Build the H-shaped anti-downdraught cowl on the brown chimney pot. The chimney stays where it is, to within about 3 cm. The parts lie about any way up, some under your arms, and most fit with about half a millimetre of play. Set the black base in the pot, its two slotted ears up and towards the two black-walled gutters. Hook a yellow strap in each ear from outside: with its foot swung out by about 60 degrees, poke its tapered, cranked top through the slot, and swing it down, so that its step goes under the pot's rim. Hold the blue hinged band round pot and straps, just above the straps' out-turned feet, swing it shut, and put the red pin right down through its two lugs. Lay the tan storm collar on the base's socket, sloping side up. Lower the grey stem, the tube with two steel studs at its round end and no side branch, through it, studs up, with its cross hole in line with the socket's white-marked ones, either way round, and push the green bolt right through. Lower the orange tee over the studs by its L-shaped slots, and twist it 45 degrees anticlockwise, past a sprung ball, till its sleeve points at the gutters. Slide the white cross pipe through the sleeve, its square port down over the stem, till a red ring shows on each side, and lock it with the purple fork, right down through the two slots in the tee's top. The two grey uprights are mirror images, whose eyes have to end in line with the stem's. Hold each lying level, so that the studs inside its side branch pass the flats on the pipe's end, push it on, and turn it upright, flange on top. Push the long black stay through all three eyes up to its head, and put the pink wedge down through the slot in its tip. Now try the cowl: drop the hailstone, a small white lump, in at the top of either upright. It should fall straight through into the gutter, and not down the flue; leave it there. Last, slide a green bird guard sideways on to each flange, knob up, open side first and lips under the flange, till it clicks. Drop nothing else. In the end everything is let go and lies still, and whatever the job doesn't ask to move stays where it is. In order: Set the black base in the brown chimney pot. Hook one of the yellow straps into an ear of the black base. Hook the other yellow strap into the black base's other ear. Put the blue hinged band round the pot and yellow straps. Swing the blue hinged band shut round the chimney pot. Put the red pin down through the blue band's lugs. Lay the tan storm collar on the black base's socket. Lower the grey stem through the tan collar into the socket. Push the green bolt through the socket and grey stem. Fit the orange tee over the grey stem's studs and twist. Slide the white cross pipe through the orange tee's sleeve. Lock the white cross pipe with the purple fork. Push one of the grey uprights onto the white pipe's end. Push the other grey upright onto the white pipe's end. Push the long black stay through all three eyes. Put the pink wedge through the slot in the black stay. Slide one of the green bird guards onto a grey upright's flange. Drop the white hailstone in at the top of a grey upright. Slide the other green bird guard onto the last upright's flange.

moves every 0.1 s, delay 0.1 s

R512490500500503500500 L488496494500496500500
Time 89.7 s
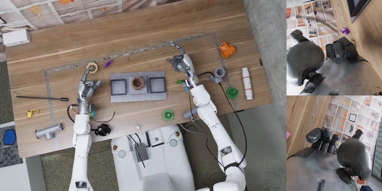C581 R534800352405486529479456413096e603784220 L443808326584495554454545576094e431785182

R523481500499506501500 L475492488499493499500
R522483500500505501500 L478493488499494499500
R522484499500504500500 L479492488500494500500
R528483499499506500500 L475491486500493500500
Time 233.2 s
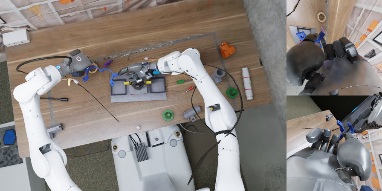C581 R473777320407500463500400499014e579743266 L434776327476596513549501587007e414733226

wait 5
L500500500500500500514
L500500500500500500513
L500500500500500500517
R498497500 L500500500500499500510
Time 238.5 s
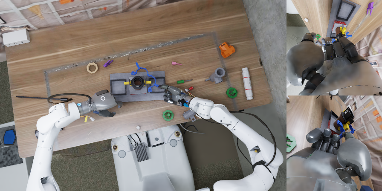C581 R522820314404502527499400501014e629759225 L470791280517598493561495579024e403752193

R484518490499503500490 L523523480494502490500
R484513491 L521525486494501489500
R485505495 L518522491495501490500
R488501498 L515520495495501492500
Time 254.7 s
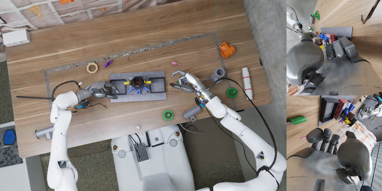C581 R539810320407536500492479403032e633758218 L467814302580536452511571570036e417764207

R506499499512491488500 Le496496499
R508500499512491487500
R508503498511491487500
R508504498510491486500
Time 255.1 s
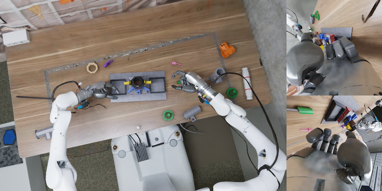C581 R541811318415553496502496400032e634755220 L467814302580535452511571570036e416763207

R508505498510491486500
R510505498510491485500
R511506498509491485500
R512506499508491485500e502496501
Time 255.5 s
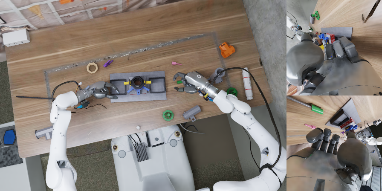C581 R544815317429570494516507402032e635752222 L467814302580535452511571570036e416763207

R511507499508491485500e501497500
R513507501508493485500
R513508500508492484500
R515507500507492483500
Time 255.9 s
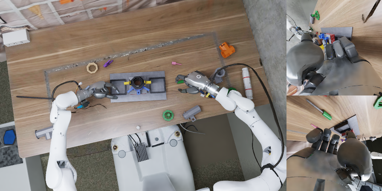C581 R549819316447585494530512405032e635750222 L467814302580536452511571570036e416763207

R516506501506493484500
R517508501506493483500e501497499
R518509501506493483500e501499499
R518507502506493484500
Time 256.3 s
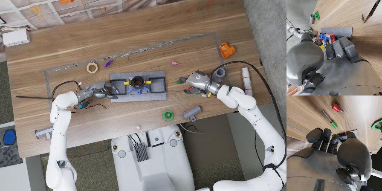C581 R557824315470595497543511410032e636747223 L467814302580536452511571570036e416763207

R518507502505494484500
R512503502503496489500
R509502501502497491500
R511503501502497491500e499505498
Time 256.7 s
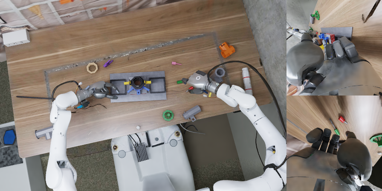C581 R563827316489599501550506414032e637746223 L467814302580536452511571570036e416763207

R511503502503497492500e499507497
R507501502502498494500
R505501501501499496500
R503500501501499496500
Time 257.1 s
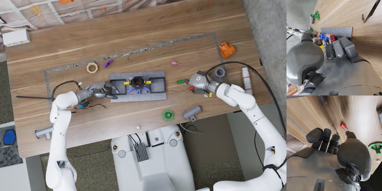C581 R567829316499600503553503416032e636747223 L467814302580536452511571570036e416763207

R505500501502498495500
R506500501502498495500e498508497
R507501501501498495500e497510497 Le496496499
R502500501 Le496496499
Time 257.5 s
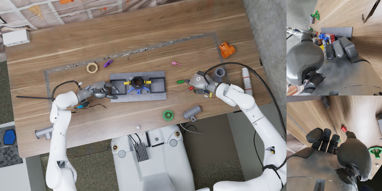C581 R570830316506600505556500417032e636747223 L467814302580535452511571570036e416763207

R500499502 L499502499
L500502499
hold
hold
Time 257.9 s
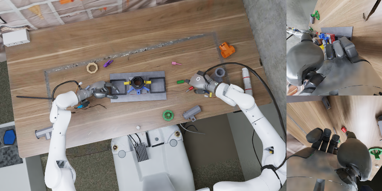C581 R570830316507600505556500417032e635749222 L467814302580536452511571570036e416762207

hold
R500508501501502500500
R500516501501503499500
R498515497
R497514496
R499513499500501500500e495513497
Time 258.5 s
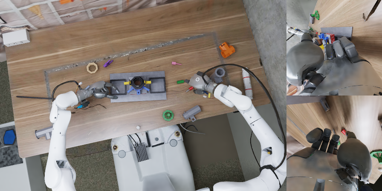C581 R570834317508599506554500416032e635752222 L467814302580536452511571570036e416762207

R499513499e495513497
R499510499
R500508500
R500508499
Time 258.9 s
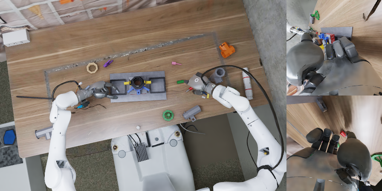C581 R570839317509599506553500415033e633755221 L467814302580536452511571570036e416762207

R499506499
R499506499500500501495
R499507500500500501495
R500506499
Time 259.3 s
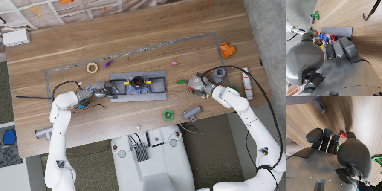C581 R570841317508599506553501415031e633756221 L467814302580536452511571570036e416762207

R500503499
hold
hold
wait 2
R499500500500500500471
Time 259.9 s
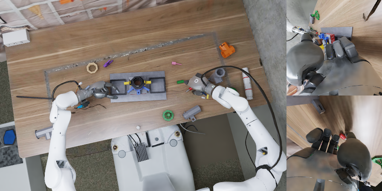C581 R570842317508600505553500415030e632757221 L467814302580536452511571570036e416762207

R499500500500500500471
R500500500500500500490
R500500500500500500490
R500500500500500500490
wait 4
R500489500
R500479500
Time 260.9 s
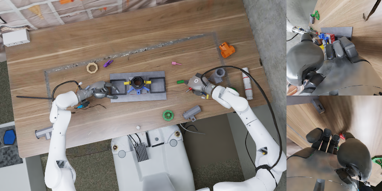C581 R570842317508600505553500415013e633756221 L467814302580536452511571570036e416762207

R501473501
R502474501
R502485500
R502495501
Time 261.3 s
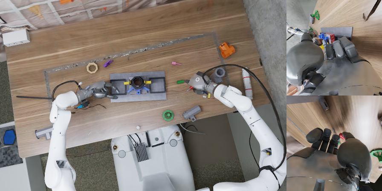C581 R570833317507600505553501415013e635752221 L467814302580536452511571570036e416762207

hold
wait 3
R491488498504498496490
R481477497509496493490
R468467495513493493490
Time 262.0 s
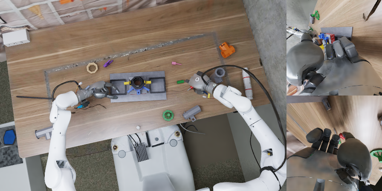C581 R569830317512599509554502416013e635751220 L467814302580536452511571570036e416762207

R466466493515492492490
R464469493515491493490e499509493
R465472493515490493490e496514494
R465476493515490495490
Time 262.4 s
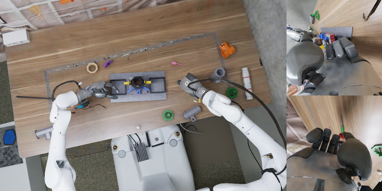C581 R557818316521593531563511423013e636751218 L467814302580536452511571570036e416762207

R465478493515489495490
R467485492514488495490
R467488492514488495490
R468489493514488496490
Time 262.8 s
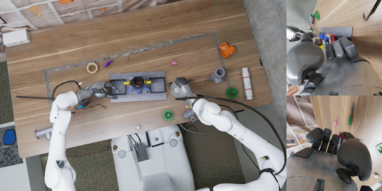C581 R545810314523581553575520437013e635754218 L467814302580536452511571570036e416762207

R467490493514487497490
R469491493513486497490
R471493492513486496490
R472493494513486496490e495509500
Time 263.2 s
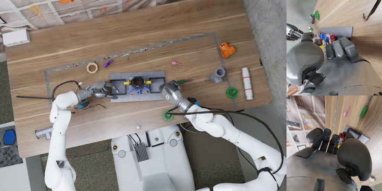C581 R534806313516567572586526457013e634757218 L467814302580536452511571570036e416762207

R472494493512486497490
R473494494512486497490
R473495494512486497490
R474497494512485497490
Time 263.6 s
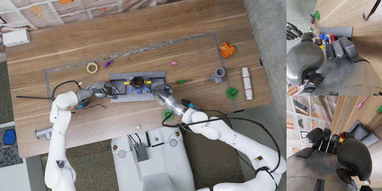C581 R524804311504551586594526480013e632759218 L467814302580536452511571570036e416762207

R475498495512485497490
R476499496511485497490
R476500496511485497490
R477503497511485497490
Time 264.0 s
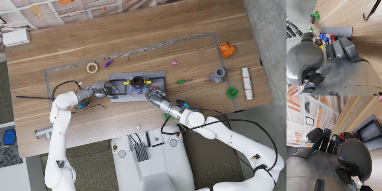C581 R514803309487536592597522505013e630761220 L467814302580536452511571570036e416762207

R476505497510485497490
R477507497510485497490
R477506498511485498490
R477509497510485497490
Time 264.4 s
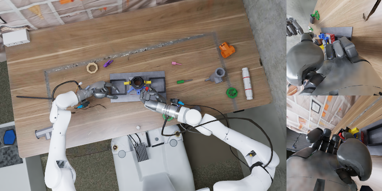C581 R505804308468522592594515529013e627763223 L467814302580536452511571570036e416762207

R478511497510485497490
R486506499506491499490
R489507500504493499490
R488507499505492498490
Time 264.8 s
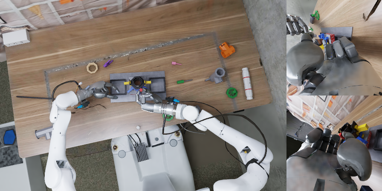C581 R498808307453513587588507546013e623766226 L467814302580536452511571570036e416762207

R488508500505492498490
R493504500503495500490
R497504501
R498506500
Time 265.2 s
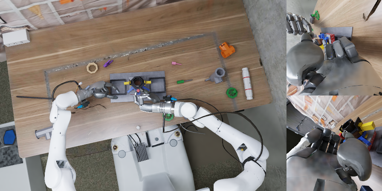C581 R495811307446509584584503554013e620768228 L467814302580536452511571570036e416762207

R498507500
R498507499
R499507499501499500490
R499507499
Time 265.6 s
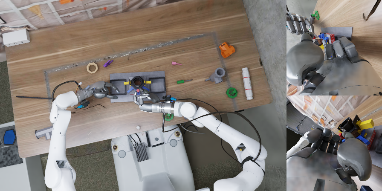C581 R494813307446509584584503554013e619769228 L467814302580536452511571570036e416762207

R499505499
R499502499
R498500498
R499500498
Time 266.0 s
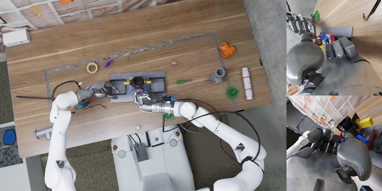C581 R494815307446509584584502554013e618770228 L467814302580536452511571570036e416762207

R499500499
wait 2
R500502498501498498490
R501504497502495497490
R502503498502496497490
R503501502
hold
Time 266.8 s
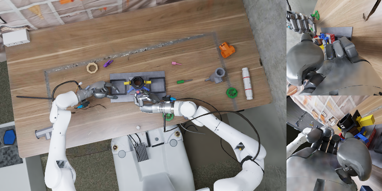C581 R494816306442509581581499558013e618769229 L467814302580536452511571570036e416762207

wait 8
R500502500
R500503500
R500505500
R499504500500501501490
R499505500
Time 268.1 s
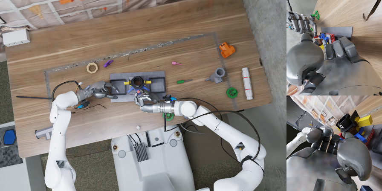C581 R495817306442508581581498558013e618769229 L467814302580536452511571570036e416762207

R500506500
R500505500
R500503500
R501502501
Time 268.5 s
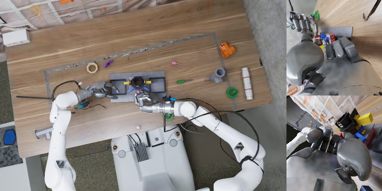C581 R494818306442508581582499558013e617770229 L467814302580536452511571570036e416762207

R501502501
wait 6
R500503501
R500506501
R500507501
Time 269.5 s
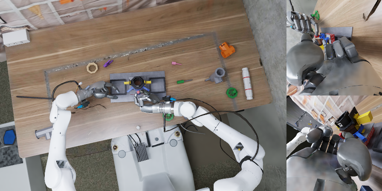C581 R494819306443508581582499558013e617771228 L467814302580536452511571570036e416762207

R500507501
R501508502
R501509502
R501506501
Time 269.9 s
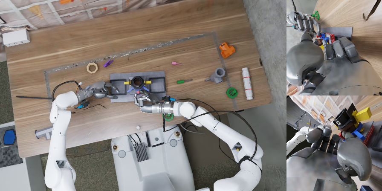C581 R494822306443508581582499558013e616772228 L467814302580536452511571570036e416762207

R501503501
Re501496504
Re501496503
hold
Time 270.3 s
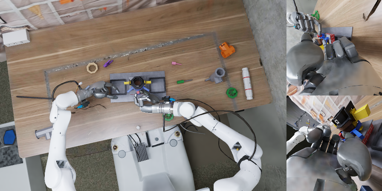C581 R494823307443508582582499557013e615772229 L467814302580536452511571570036e416762207

hold
hold
R500500500500500500509
R499500499
R499500499500500500514
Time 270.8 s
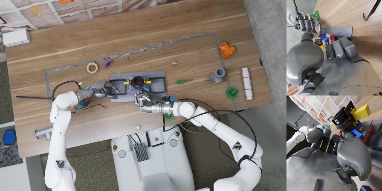C581 R494823307443508582582499558013e616771229 L467814302580536452511571570036e416762207

R498500499500500500506
R498500498500500500507
R497499497500500501506
R497498497500500501510
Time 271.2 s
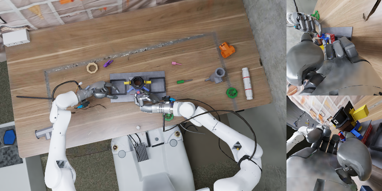C581 R495824307444508582582499557020e616771229 L467814302580536452511571570036e416762207

R497499496500499501508e501497503
R496498496e500497503
R497498497
R498498498
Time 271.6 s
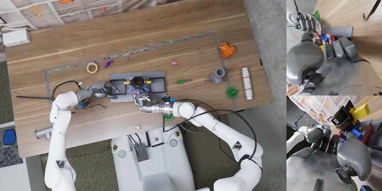C581 R494824307444508582582499557028e616771230 L467814302580536452511571570036e416762207

R498498498
R498498498
R498498498
R498498498
R498498498
R498499498
R499499499
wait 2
R505496495 L493502507500496505500
R511492490 L485505514499493509500
R519488485 L478507520500491513500
R523487482 L477508523501490515500
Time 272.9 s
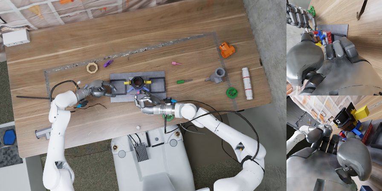C581 R497821304443508582582499557028e619768228 L463816306580542457499572570036e414761207

R521488483 L477507524502490516540
R517490486 L478506523503490516540
R509494492 L479506522504491516526
R503498497 L479507521504491516509
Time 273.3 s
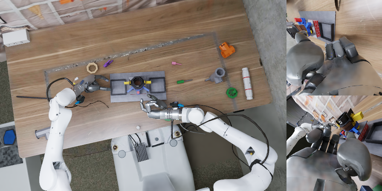C581 R504817298443508582582499557028e627763225 L452820316574561471473566570075e412758207

L480507521505491516500
L480507521506491516500
L481507520506492516500
L483507520506492516500
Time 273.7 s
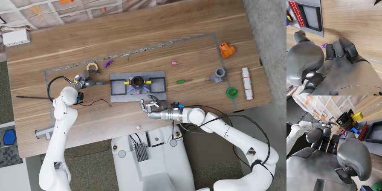C581 R504817298443508582582499557028e627762224 L442823324560579485449552569081e412757207

L485507520507493515500
L485507519508493515500
L484508518509493515500
L487509516508494513500
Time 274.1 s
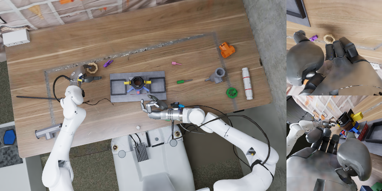C581 R504817298443508582582499557028e628762224 L434825333541591501432530567081e414759209

L494509509504496508500
L493507507504496507500
L491505509505496507500
L493506508504497506500
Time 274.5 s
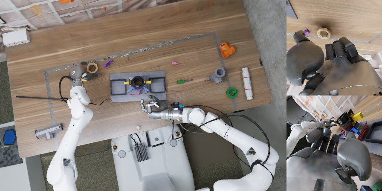C581 R504817298443508582582499557028e628762224 L430827338528595512424515564081e418762210

L494507506503498505500
L495505504502498504500
L496504503502498504500
L496503504502498504500
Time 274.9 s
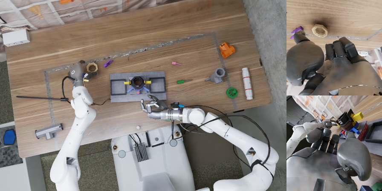C581 R504817298443508582582499557028e628762224 L427829341521596517422506562081e420764211

L496504504502498504500
L496504504502498504500
L497503502502499503500
L499503500
